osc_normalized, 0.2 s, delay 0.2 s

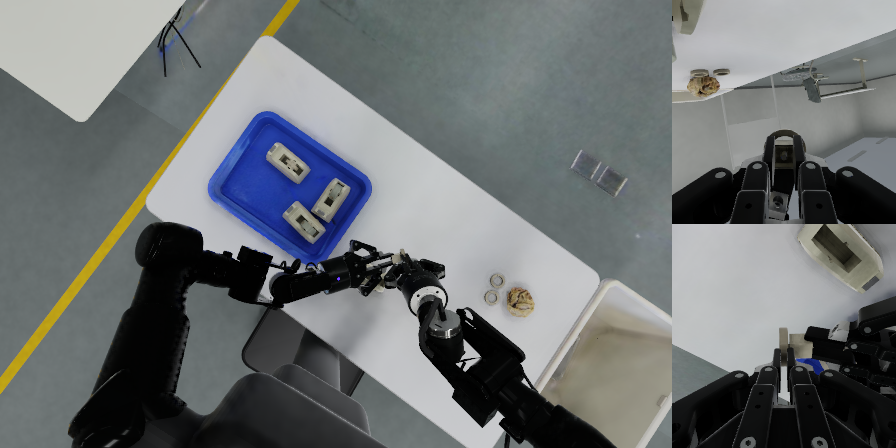R 350 -13 177, 29 29 -91, -71 71 0, 8. L 331 15 147, 71 -63 -32, 70 70 16, 17. Camera 306 148 1003, 3 2 -100, 56 -83 0

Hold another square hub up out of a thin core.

[0.000, 0.000, 0.000, 0.000, 0.000, 0.000, 0.97, -0.030, 0.022, 0.002, 0.027, 0.119, 0.006, 0.75]
